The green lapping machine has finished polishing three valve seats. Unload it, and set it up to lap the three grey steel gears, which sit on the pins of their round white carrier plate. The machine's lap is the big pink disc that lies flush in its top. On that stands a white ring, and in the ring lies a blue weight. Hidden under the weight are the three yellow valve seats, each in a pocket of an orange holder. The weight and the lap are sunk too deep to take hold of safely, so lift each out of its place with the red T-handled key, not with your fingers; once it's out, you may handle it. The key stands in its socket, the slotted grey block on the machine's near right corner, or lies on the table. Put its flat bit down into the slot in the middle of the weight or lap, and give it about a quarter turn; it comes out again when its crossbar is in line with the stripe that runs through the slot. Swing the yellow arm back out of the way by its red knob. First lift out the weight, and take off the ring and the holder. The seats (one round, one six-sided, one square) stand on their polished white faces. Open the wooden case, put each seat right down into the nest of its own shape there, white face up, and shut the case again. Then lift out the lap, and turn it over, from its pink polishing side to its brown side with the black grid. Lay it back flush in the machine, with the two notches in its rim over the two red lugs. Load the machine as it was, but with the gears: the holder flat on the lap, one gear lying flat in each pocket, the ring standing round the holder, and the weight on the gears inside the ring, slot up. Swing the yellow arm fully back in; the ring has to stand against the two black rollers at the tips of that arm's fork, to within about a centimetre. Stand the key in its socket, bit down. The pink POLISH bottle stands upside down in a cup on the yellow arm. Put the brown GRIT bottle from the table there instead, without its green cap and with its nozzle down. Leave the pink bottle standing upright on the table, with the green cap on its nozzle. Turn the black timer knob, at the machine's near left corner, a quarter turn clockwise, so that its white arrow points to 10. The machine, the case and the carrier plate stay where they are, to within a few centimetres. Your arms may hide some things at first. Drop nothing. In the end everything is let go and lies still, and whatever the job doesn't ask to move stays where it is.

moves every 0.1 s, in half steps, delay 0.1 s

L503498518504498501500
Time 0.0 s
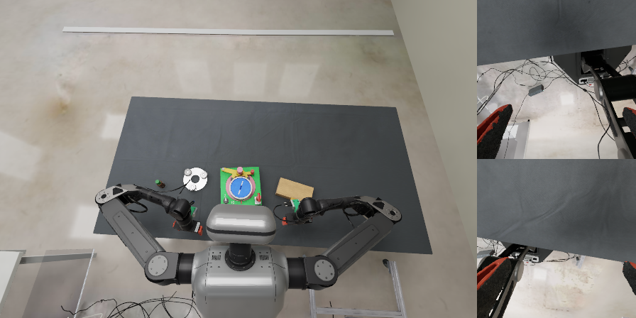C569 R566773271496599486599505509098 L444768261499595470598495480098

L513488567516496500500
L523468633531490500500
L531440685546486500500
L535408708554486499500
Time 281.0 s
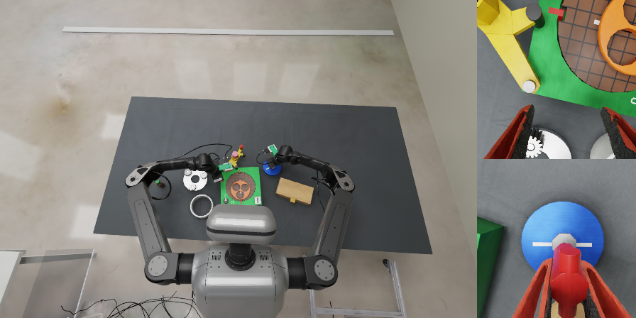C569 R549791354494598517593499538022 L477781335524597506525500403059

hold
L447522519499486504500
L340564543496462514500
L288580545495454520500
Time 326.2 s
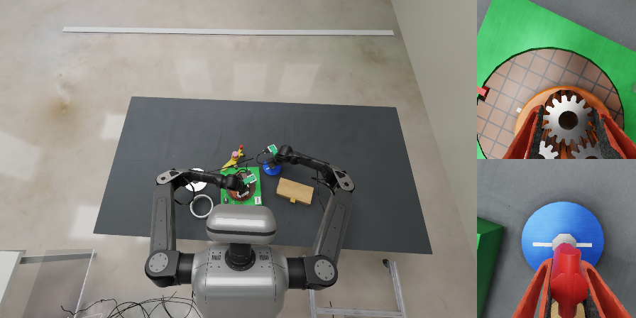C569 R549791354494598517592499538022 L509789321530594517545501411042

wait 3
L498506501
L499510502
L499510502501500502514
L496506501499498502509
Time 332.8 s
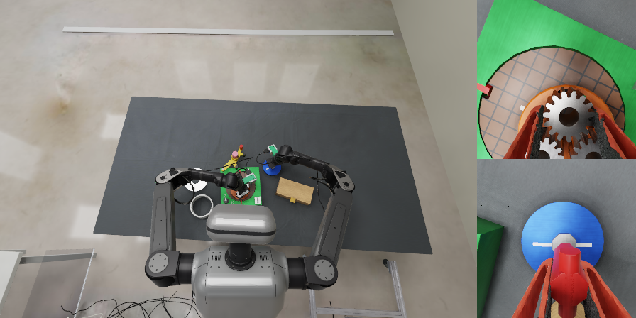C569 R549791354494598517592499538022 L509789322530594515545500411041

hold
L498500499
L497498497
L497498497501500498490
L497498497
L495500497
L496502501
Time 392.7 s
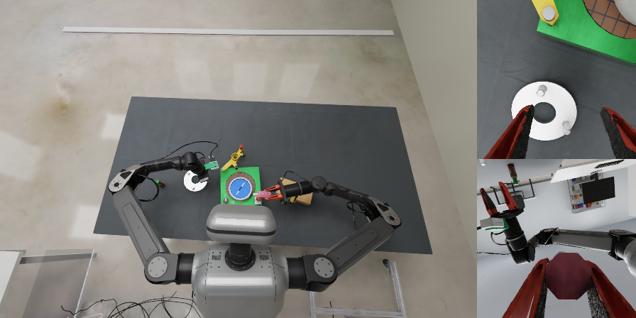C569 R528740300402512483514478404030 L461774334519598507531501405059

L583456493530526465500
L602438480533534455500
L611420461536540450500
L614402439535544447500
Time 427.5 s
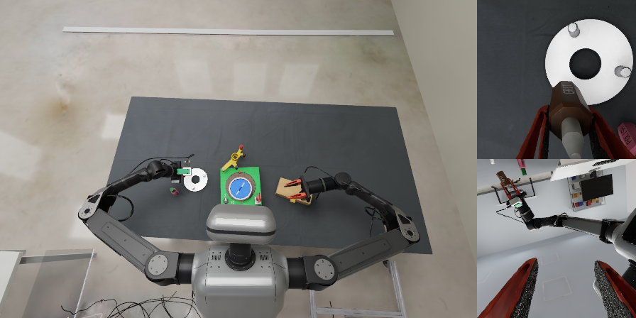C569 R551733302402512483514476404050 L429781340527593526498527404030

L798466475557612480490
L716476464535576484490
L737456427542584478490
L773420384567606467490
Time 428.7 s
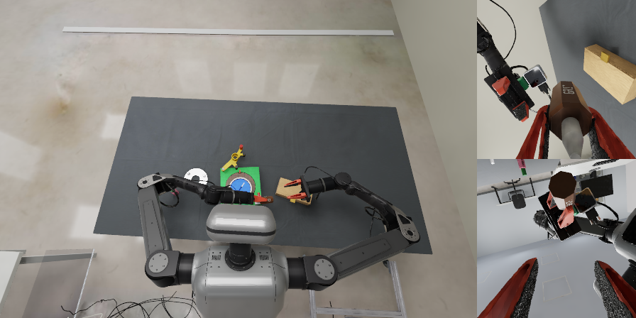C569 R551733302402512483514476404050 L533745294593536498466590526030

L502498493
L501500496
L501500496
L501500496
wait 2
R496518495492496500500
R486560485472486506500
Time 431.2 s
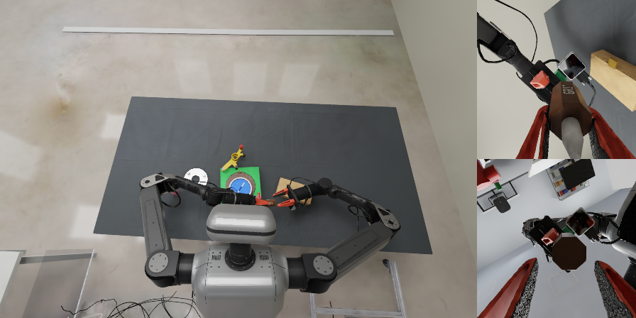C569 R540747295404499472526456414050 L533745294593536497466590527030

R487502491
R490502493
R490502494
R490502494
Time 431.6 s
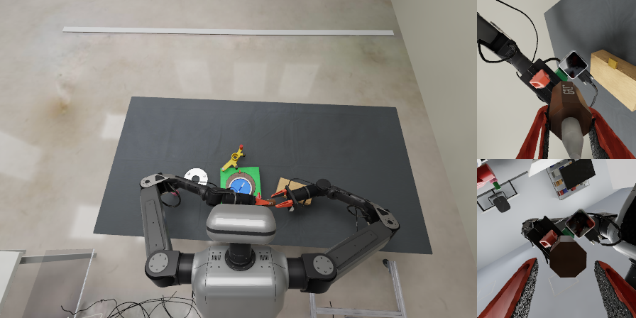C569 R539747294404498472525456414050 L533745294593536497466590527030

R488502495
R490502494
R490502494
R492502494
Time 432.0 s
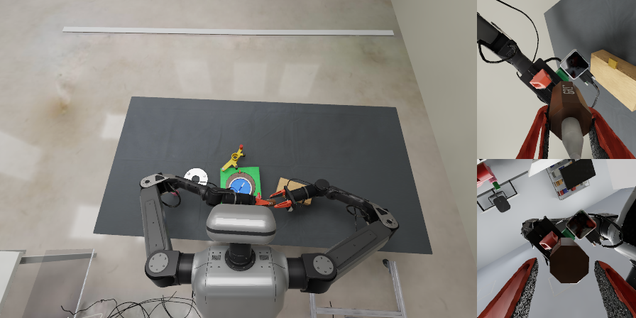C569 R538747294404498472526456414050 L533745294593536497466590527030

R493502496
R493502496
R491502496
R493502496
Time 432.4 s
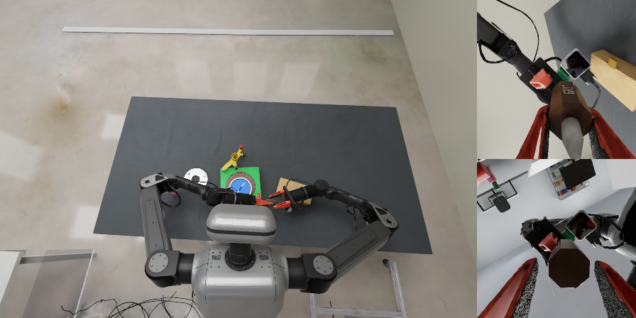C569 R536747294404498472526456414050 L533745294593536497466590527030

R493502496
R493502496
R493502496
R493502496
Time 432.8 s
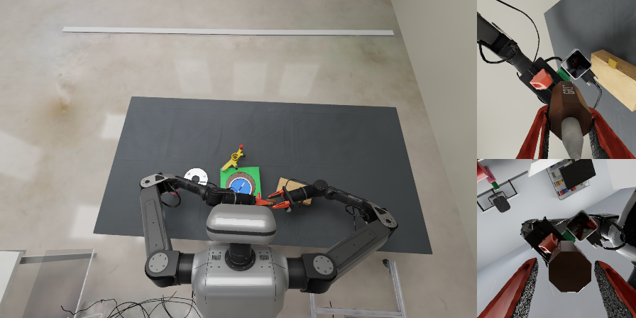C569 R536747293404498472526456414050 L533745294593536497466590527030

R493502496
R492502494
R495502495498500501492
R495502497498500501492
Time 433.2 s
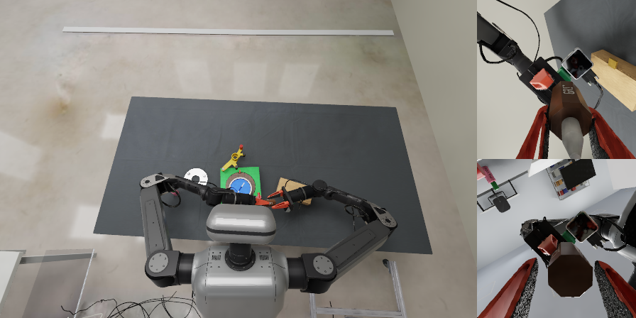C569 R535747293404498472526456414047 L533745294593536497466590527030

R498502499498500501484
R498502499500500500484
R498502499500500500484
R498502499500500500484
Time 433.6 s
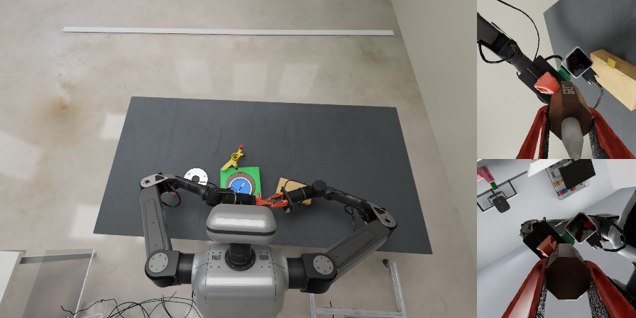C569 R535747293404498472526456414030 L533745294593536498466590527030

R498500499500500500492
R498500499500502500492
R498500501500502500492
hold
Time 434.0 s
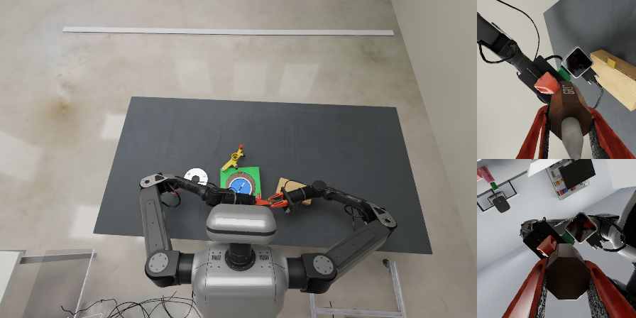C569 R534747293404498472526455414030 L533745294593536498466590527030

hold
hold
L500500500499500498521
L500500500500500500521
L500500500498500501515
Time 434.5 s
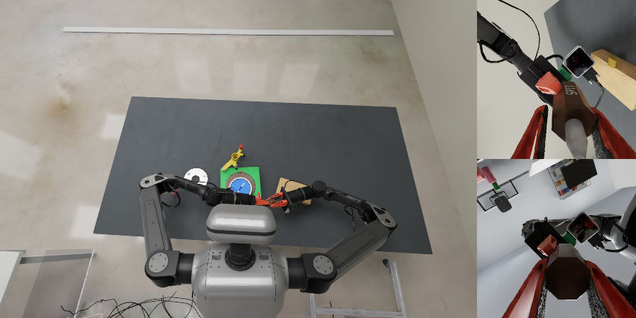C569 R534747293403499474524455414030 L533745294594535497467590527048

R503498495
hold
hold
hold
hold
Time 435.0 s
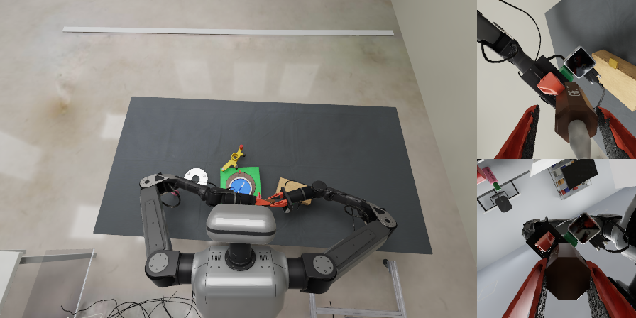C569 R534747293404498473524455414030 L533745294594535497467590527049

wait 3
L472488504
L410460506501502502500
L361428510
L372432519504494499500
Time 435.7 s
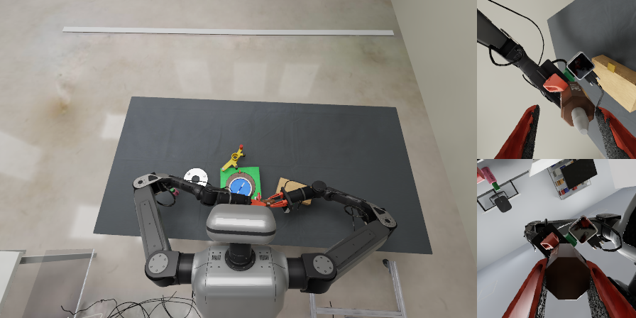C569 R534747293404498473525455414030 L524740292593535493467591526049

L432464515504492499500
L476492505
L497498497
hold
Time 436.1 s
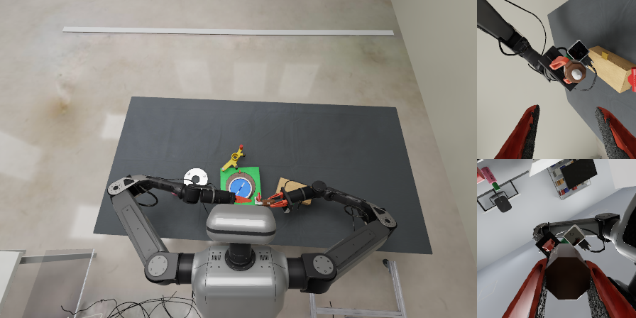C569 R534747293404498473525455414030 L512734294594535497467591526049

hold
hold
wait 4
R497500503506498500490
R490504507523492500490
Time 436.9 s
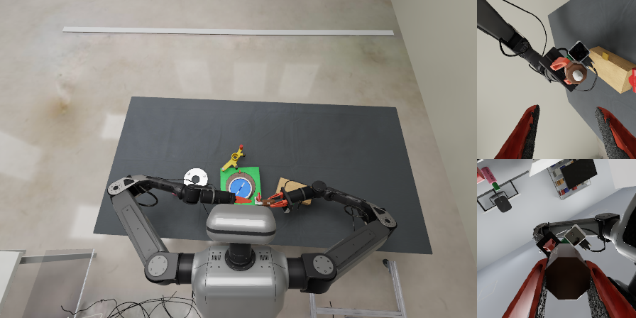C569 R534747293404498473525456414030 L512734294594535497467590527049

R478510519546484502490
R465512532569476503490
R452512543587468505490
R442510554599460506490
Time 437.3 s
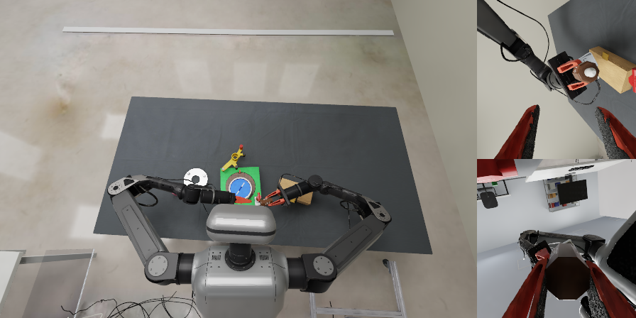C569 R530752296409512461539495408030 L512734294594535497467590527049

R436510568609454505490
R430508584615448503490
R427500595615444501490
R425490604612440498490
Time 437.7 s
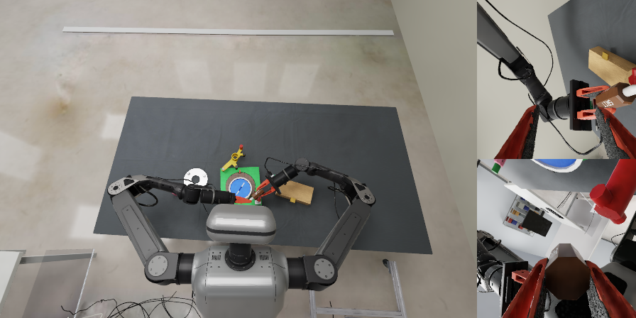C569 R521757310424546454565556448030 L512734294594535497467590527049

R428478605605440496490
R429470603593442493490
R435462595582448489490
R442460583568456489490
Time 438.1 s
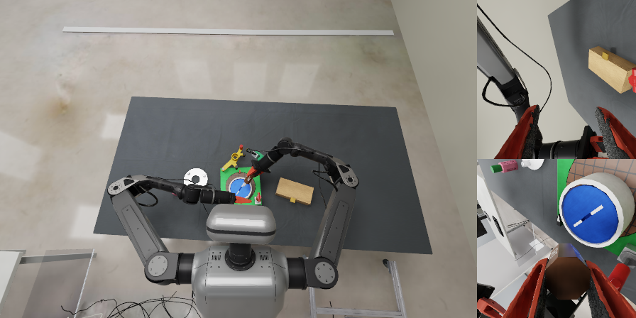C569 R512756327441573466575566510030 L512734294594535497467590527049

R453462563552468492490
R467470538532482495490
R482482516512492499490
R494490508
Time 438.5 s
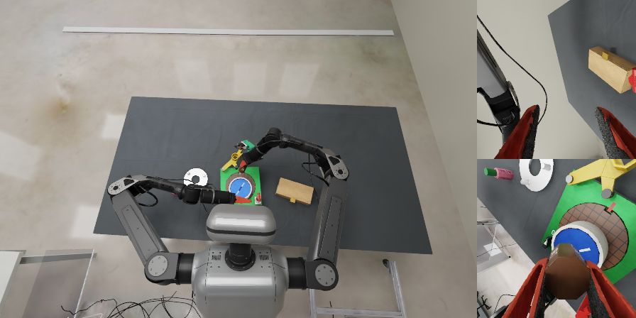C569 R505751337450584479572553544030 L512734294594535497467590527049

R498496507
R497496505
R497494505
R497494503
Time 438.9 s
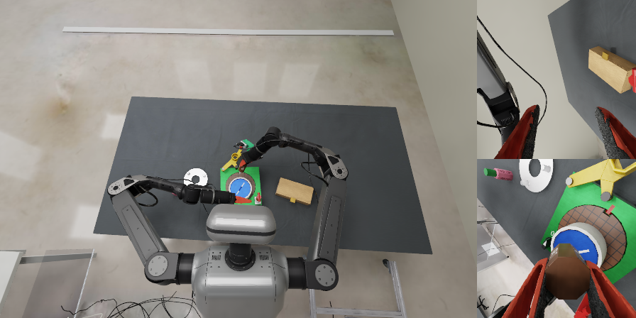C569 R505751338450584479573553544030 L512734294594535497467590527049

R497496503
hold
hold
hold
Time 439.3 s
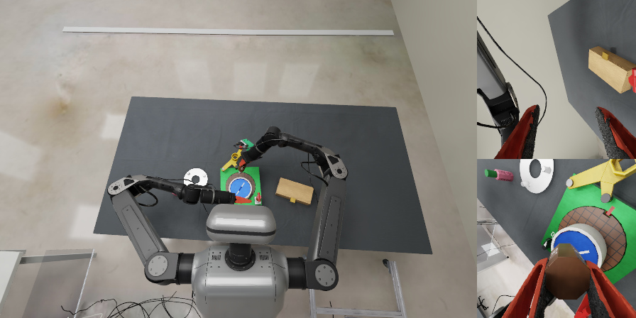C569 R505750338450584479572553544030 L512734294594535497467590527049

R498504507506496498490
R491520525519488495490
R480538549535478490490
R470550564544468488490
R462556571550462484490
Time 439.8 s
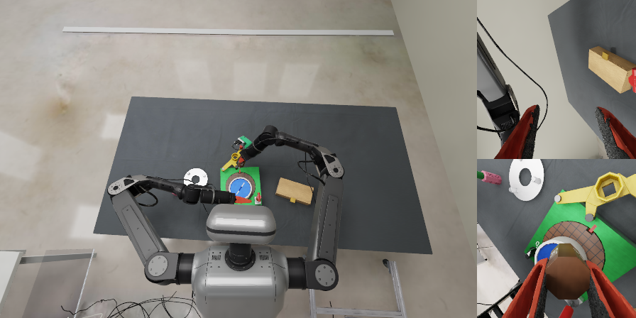C569 R504755348457590493567537564030 L512734294594535497467590527049

R457556568548460480490
R456548558542462480490
R459536545534470482490
R470524525521482488490
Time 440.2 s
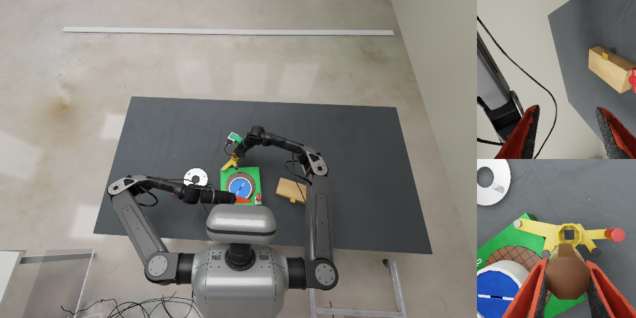C569 R499762361468594512553508584030 L512734294594535497467590527049

R483514505507492494490
R496508499
R502506499
R502506499
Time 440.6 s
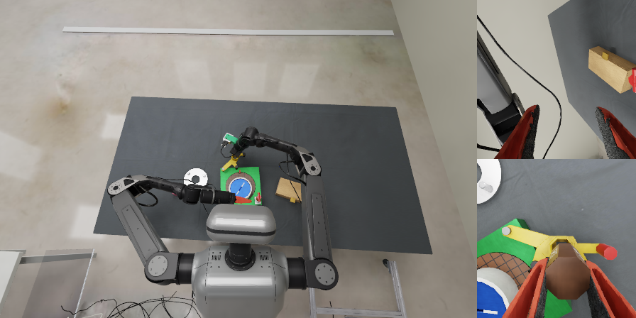C569 R496764363471594516548500588030 L512734294594535497467590527049

R502506499
R501506498
R499504498
hold
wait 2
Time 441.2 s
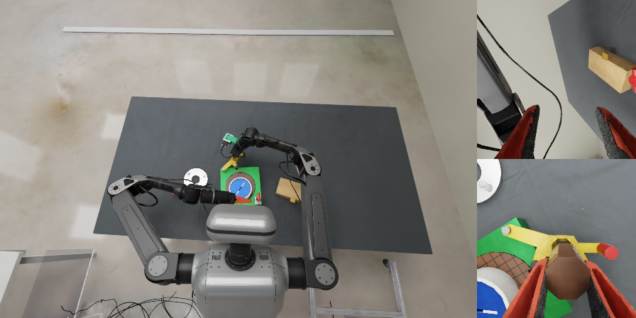C569 R496765363471594515548501588030 L512734294594535497467590527049

R498514501
R495538497502498501490
R494548493
R496534493
R497512497
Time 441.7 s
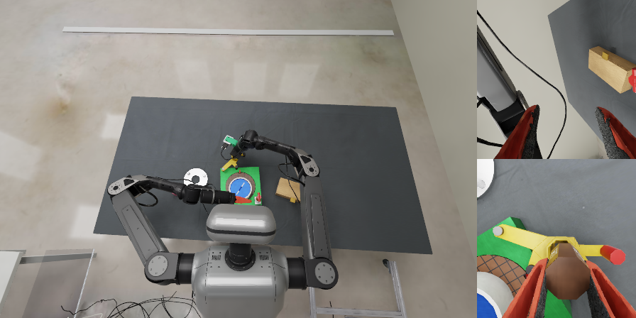C569 R496772362471595515548500588030 L512734294594535497467590527049

hold
R496496501
R496496501
R497496503
R499496502
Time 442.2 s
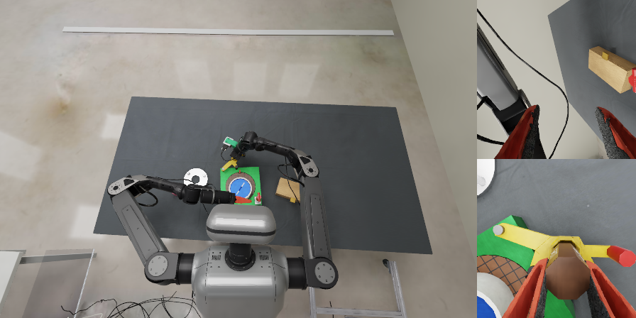C569 R495772362471594515548501588030 L512734294594535497467590527049

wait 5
R500502500
R502504499
R502506499
R502508499498500499490
R504510499
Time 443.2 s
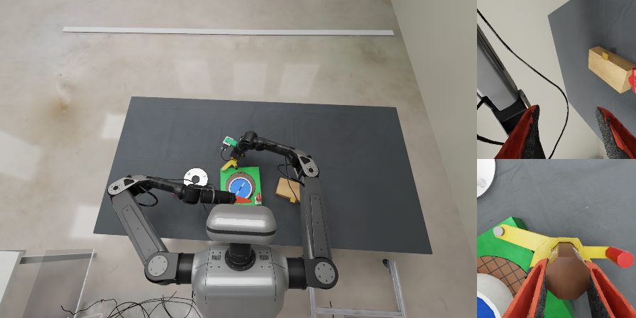C569 R495772363471594516548500588030 L512734294594535497467590527049

R501508498
R501506496
R501506496
R501506496
R501506496
R501504498
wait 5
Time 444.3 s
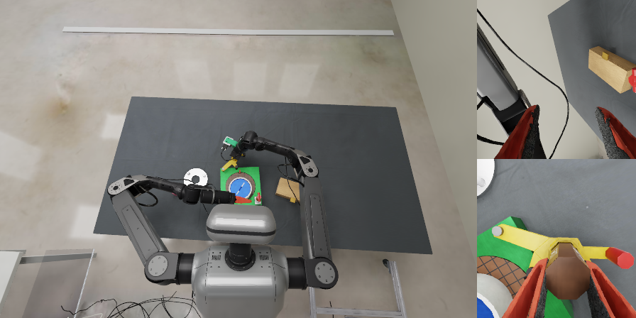C569 R495772363471594515547500588030 L512734294594535497467590527049

R500502500
R500504500
R500506500
R502506501
R502504501
R502504501
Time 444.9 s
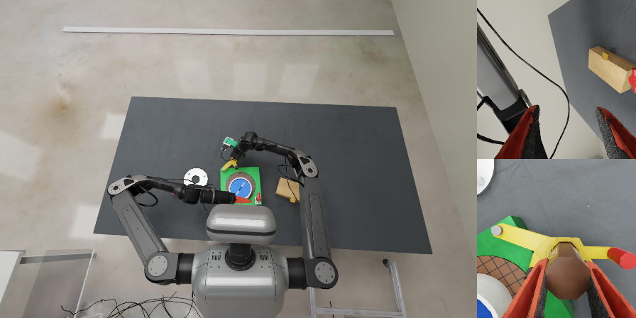C569 R495773362471594515547501588030 L512734294594535497467590527049

R502504501
R503506503
R505508503
R504506501
R502504501
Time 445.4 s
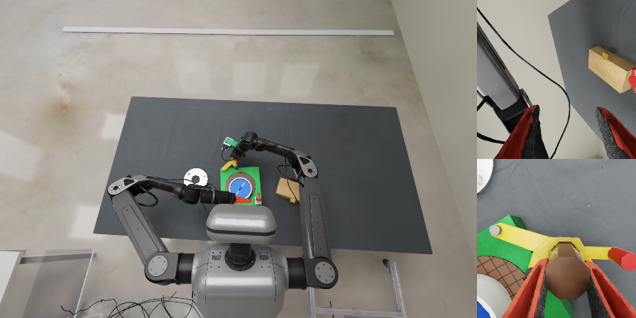C569 R495774362471594515547501588030 L512734294594535497467590527049

hold
R502502501
R502502501
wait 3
R500510500
R498520499
R498524499
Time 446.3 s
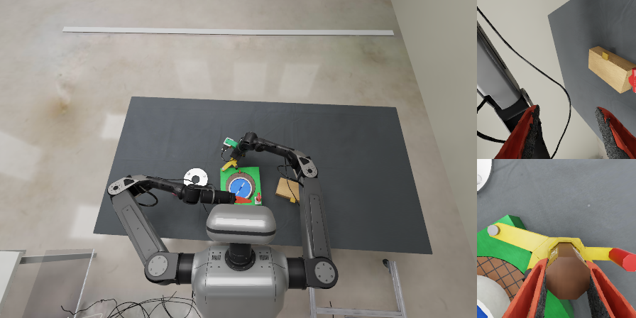C569 R495776362471594515547501588030 L512734294594535497467590527049

R498520501
R498512501
R498508499
R500504500500500500515
